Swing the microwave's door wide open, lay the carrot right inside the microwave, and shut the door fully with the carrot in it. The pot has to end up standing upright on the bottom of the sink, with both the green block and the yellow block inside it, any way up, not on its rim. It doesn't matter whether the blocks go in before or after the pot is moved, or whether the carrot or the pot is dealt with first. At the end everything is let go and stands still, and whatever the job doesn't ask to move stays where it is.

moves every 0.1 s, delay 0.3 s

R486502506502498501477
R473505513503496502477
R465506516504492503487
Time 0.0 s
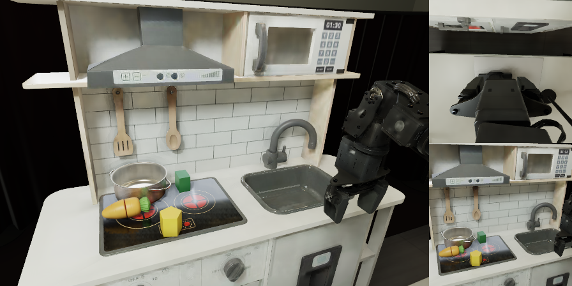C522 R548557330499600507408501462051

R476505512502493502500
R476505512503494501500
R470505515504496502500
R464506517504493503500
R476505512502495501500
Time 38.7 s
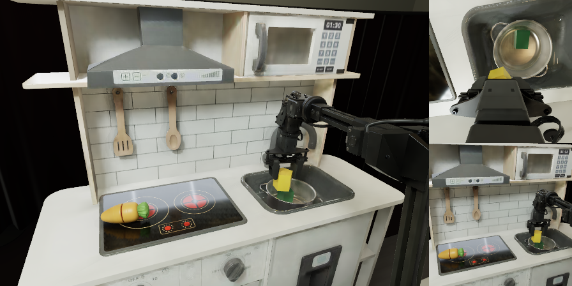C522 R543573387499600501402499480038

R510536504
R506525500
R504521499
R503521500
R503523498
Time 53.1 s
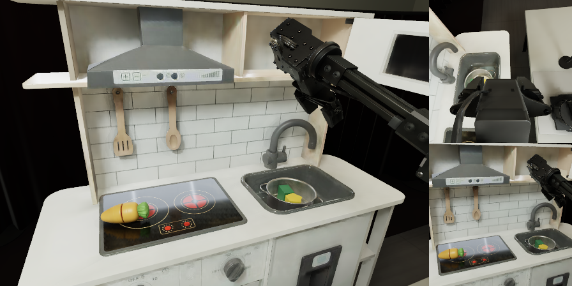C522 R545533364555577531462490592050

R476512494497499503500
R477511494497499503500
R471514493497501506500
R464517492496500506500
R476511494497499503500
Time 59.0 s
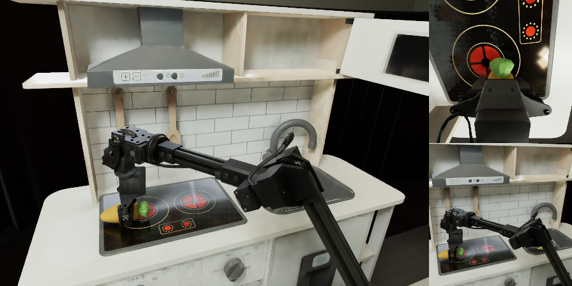C522 R459584358493600506476492597037

R501480500
R500492500
hold
hold
R519484503507500501490
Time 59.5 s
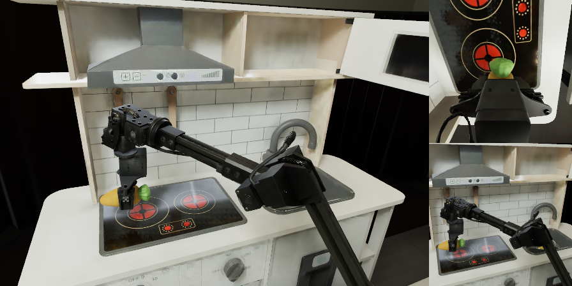C522 R460574358492599507476492597037

R536469506513500503490
R547456509516501504490
R548454509517501504490
R549458512517502504490
R549459513516502503490
R548460515516502503490
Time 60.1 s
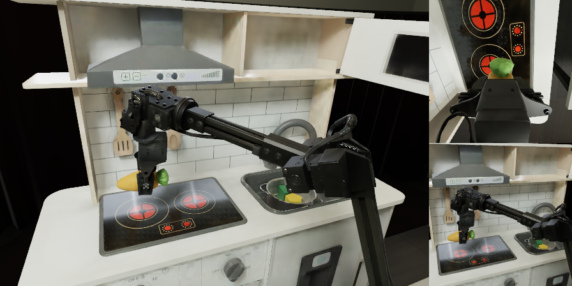C522 R474561357488597523477475594037

R548461517516502503490
R549463520515502503490
R549463521515502503490
R549464524515503502490
R550465525514503501490
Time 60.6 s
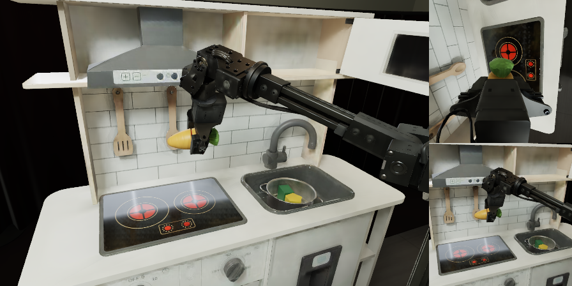C522 R494544363484588544480453586037

R549466527514503502490
R548467526513504503490
R548464525514504503490
R548464526514503503490
R540471526511503502490
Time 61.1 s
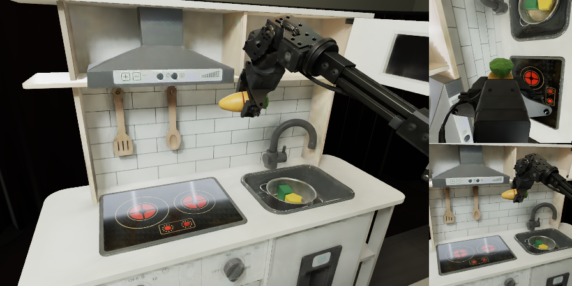C522 R518528376482575564484433573037

R533477527509504501490
R526483528508502501490
R516494521504502500490
R507499526502502500490
R500499534
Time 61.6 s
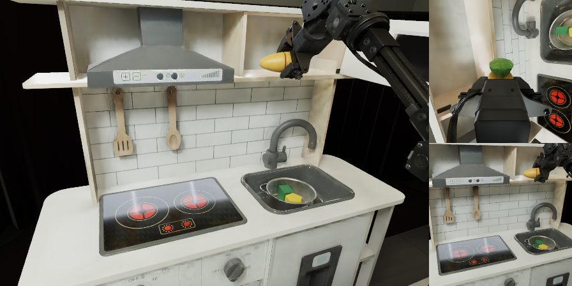C522 R535513386480559578488419558037

R498503539501501500490
R499507530
R499511524
R499510521
R499510520
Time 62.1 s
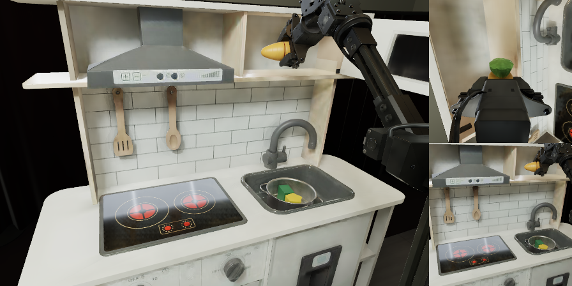C522 R535511399480555581490417554037

R499510518
R499508514
R500508512
R500507510
R500506510
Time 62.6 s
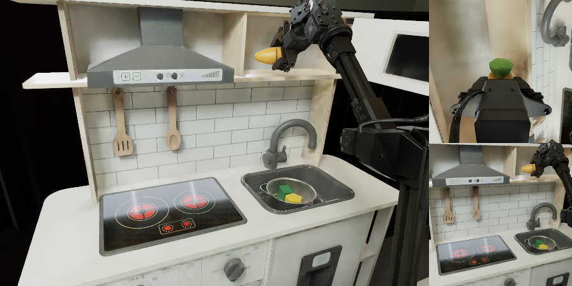C522 R533513407480555581490416554037

R500505509
R500506508
R501506506500500499514
R501505505500500499513
R502504503499501499509
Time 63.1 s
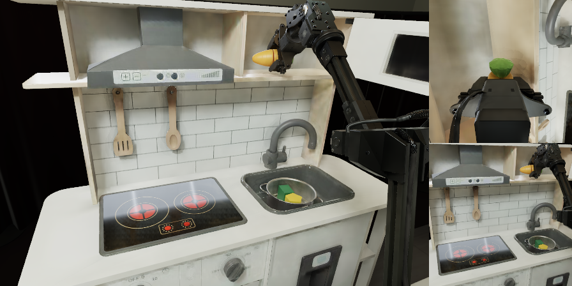C522 R532515410480555581490416554037

R501502502
R502504503
R502503503
R502504503
R501503502
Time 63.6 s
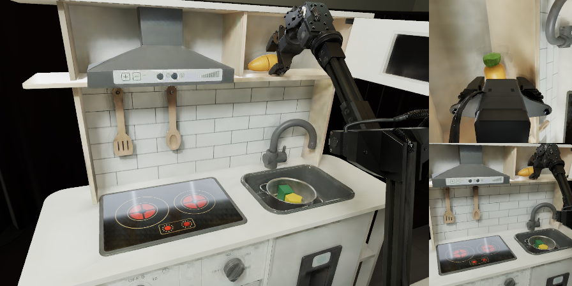C522 R532515410480555581490417554048

R501502501
hold
hold
hold
R504496487503499499500
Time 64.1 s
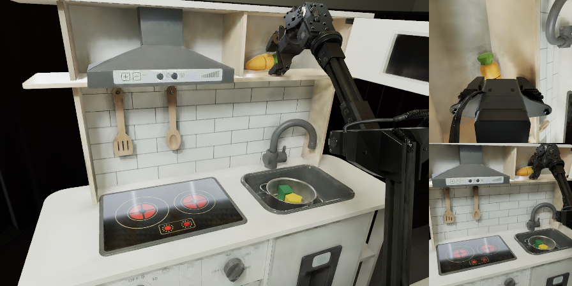C522 R532515411480555581490417554048

R509492473506499499500
R511488463506499498500
R516489463511499495500
R519493466516498493500
R521496471517499491500
R521496476517500489500
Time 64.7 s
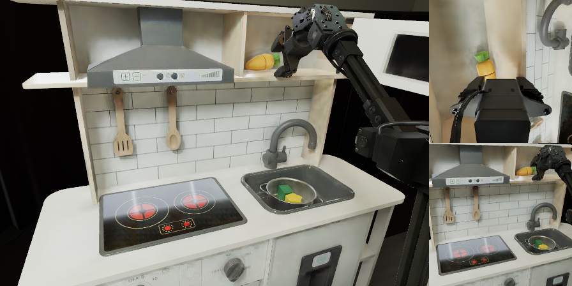C522 R535515403480550584487414549048

R519500481516500488500
R520501484515500487500
R521502485515502487460
R521502486515503487460
R520503486514503486466
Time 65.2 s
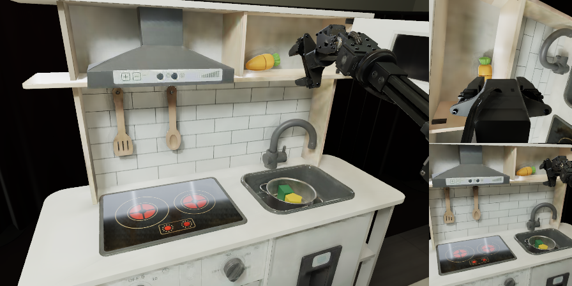C522 R545517394487527595465409522048

R521503487514504486486
R521503487513506487500
R521504488512507487500
R521504488512507485500
R522505489511508484500
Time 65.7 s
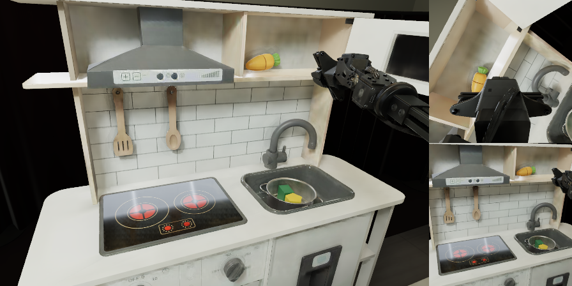C522 R554520389496506600445416503000

R522505490510508484500
R522505491509509484500
R522505491509510484500
R522506492509510486500
R523505493508511487500
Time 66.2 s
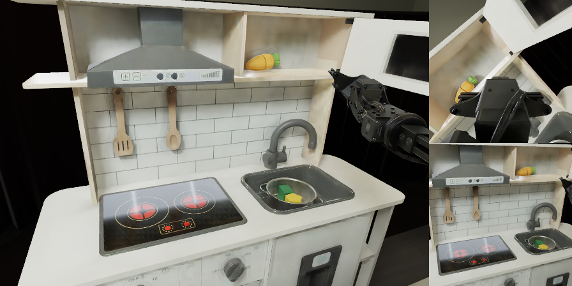C522 R564524386508486599423437498000

R523507494507512486500
R522507494507512486500
R523510496506512487500
R524509496506513487500
R524510496506513487500
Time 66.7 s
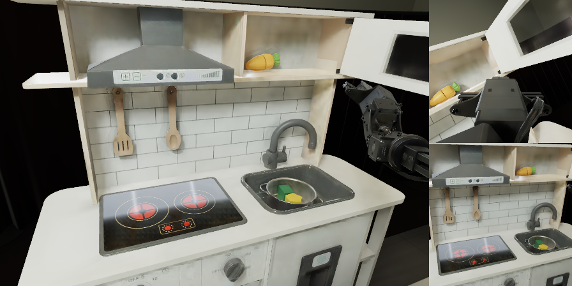C522 R573525382519466592408460504000

R525509497506514488500
R527510498505514488500
R529510499505515489500
R532509499505516488500
R536508503505515490500
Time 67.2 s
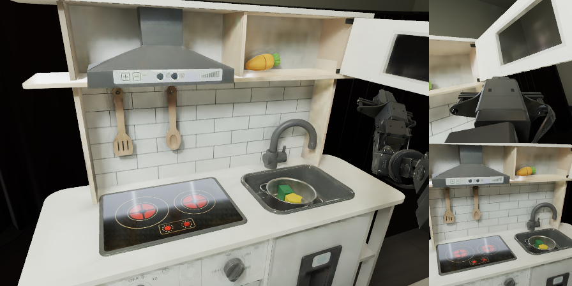C522 R584528381528449581404481521000

R540506505504516491500
R528502504503511494500
R527497505503509495500
R532489506504511494500
R526492505503509495500
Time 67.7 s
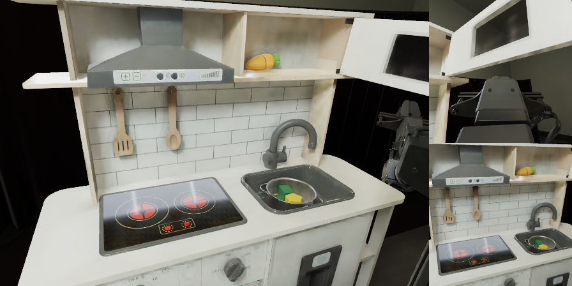C522 R598533383536439571409494541000

R514485503501505498500
R506472501
R490475490502499499500
R476484479503497499500
R479488481503498499500
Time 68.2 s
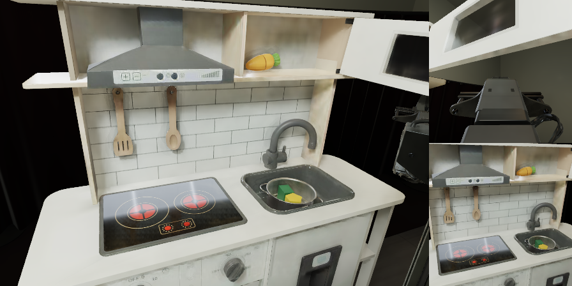C522 R607529386539435565414499551000

R476492484502496500500
R469495483501494500500
R465493482502493500500
R462490485503491499500
R460490487503489499500
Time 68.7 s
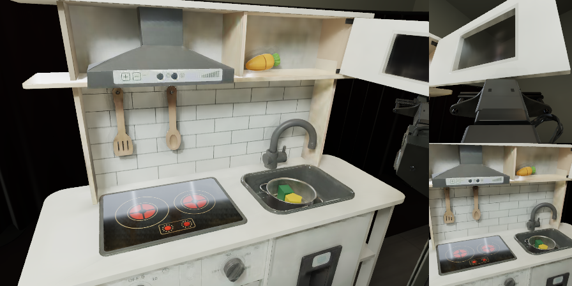C522 R599524379537435567412499548000

R459490488503489500500
R471491491502492500500
R471492495502491500500
R466494497502488500500
R460495499501486500500
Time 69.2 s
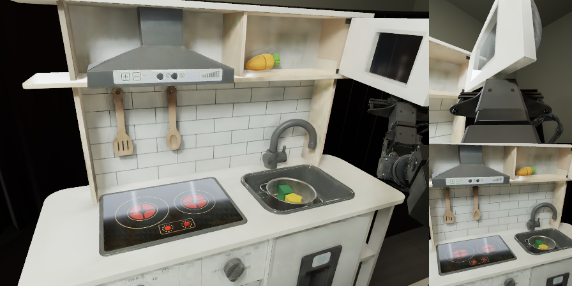C522 R583522375526434570406499533000

R459495502501486500500
R459495505502485500500
R462496507501486500500
R465496512500487500500
R465495515501487500500
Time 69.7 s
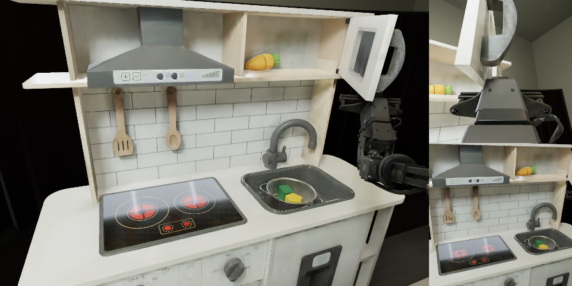C522 R566521376511434574401499513000

R464495519501487500500
R475497513500491500500
R478496516500493500500
R476492521500493500500
R472492525499492500500
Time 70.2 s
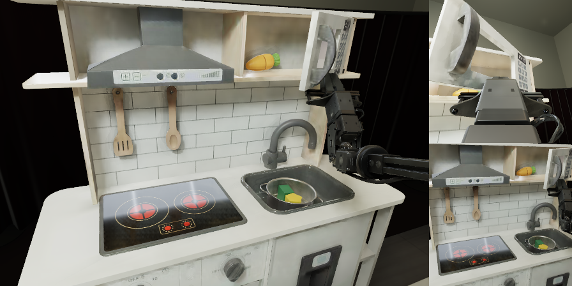C522 R552520383496433574400499494000

R479494517500494501500
R485497516500496501500
R487498516500497500500
R488498516
R490499513500498500500
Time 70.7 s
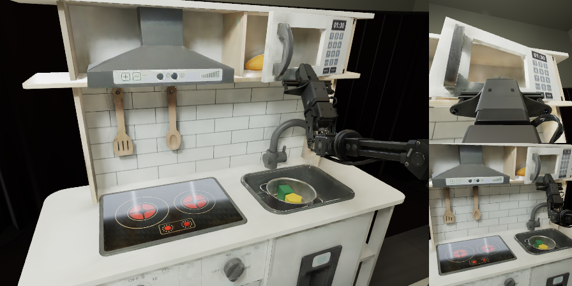C522 R543516392490433573401499485000

R491498510
R493499508500498501500
R493499507
R494499507
R494498506499498500500
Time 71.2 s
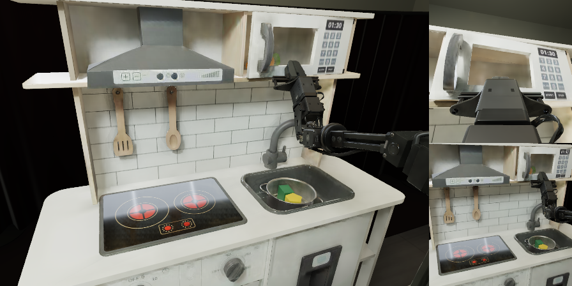C522 R539516398488433573402499482000

R494499506
R496498504
R497499502
R497500502
R497500502
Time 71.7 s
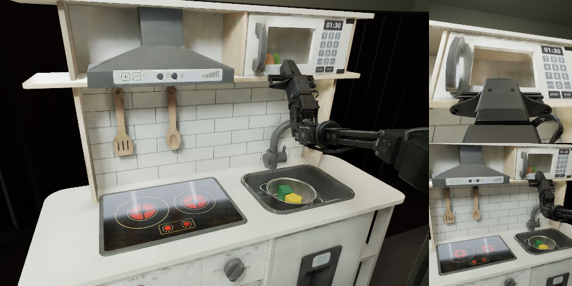C522 R538515400487433573402499481000

R497500502
R497500502
R497500501
R497500502
R497501502
R499502494500499500540
R501505488499500500540
R502502485500500500540
R502502485500499500521
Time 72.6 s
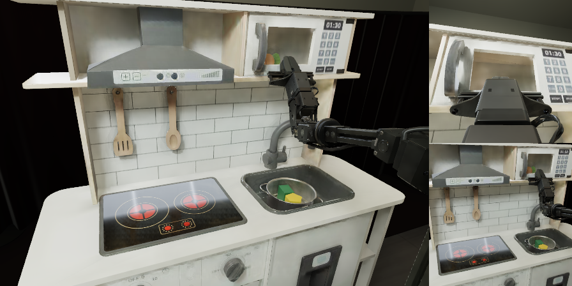C522 R538514400487432572402499481010

R502499486501500501508
R503496486
R504496487
R505496487
R505496487
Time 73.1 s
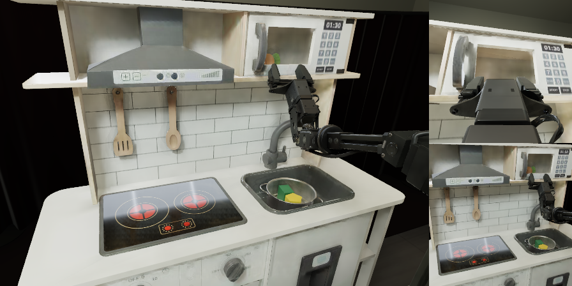C522 R537518397486435575402499480050

R504495489
R503495492
R504495494
R503496495
R503495494
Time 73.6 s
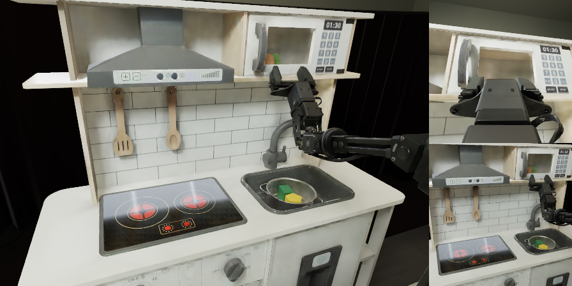C522 R538518395486435575402499480050

R504495494
R503497496
R502498498
hold
hold
hold
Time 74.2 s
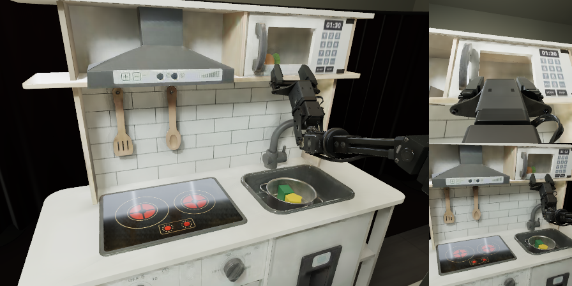C522 R538518393486434574402499480050

hold
hold
hold
hold
hold
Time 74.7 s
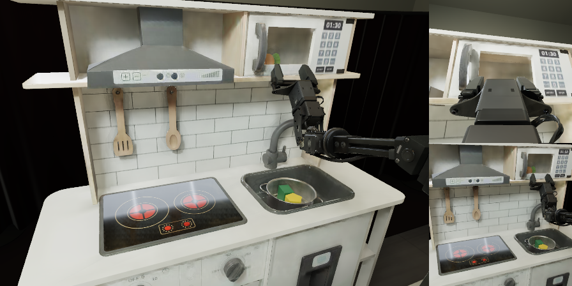C522 R538517393486434574402498480050

hold
hold
hold
hold
hold
